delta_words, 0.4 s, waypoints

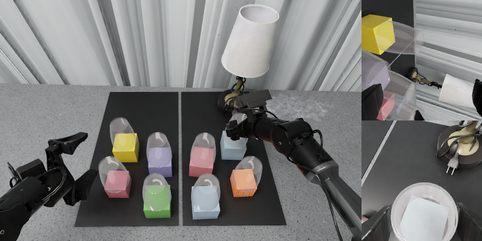R 179 544 430, -22 72 66, 95 1 30, 65. L -216 463 272, 32 35 88, -4 -92 38, 99. Camera 699, 0 77 63, 100 0 0

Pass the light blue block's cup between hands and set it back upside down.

R left 1 down 12 away 1 tipaway 0 close 5 L tipnear 1 open 1
